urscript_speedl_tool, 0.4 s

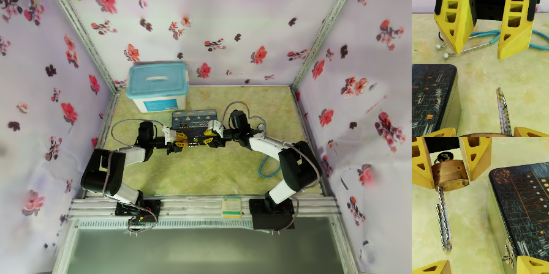R 1 796 454, -92 38 10, 9 -4 100, 34. L -95 803 436, 98 16 14, 13 4 -99, 29. Camera 950, 0 87 50, 100 0 0

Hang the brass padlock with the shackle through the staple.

speedl(in_tool([0.000, 0.001, 0.009, 0.19, 0.01, -0.07]), a=5) # right
rq_move(160) # right
speedl(in_tool([-0.002, -0.002, 0.015, -0.05, 0.04, -0.02]), a=5) # left
rq_move(202) # left
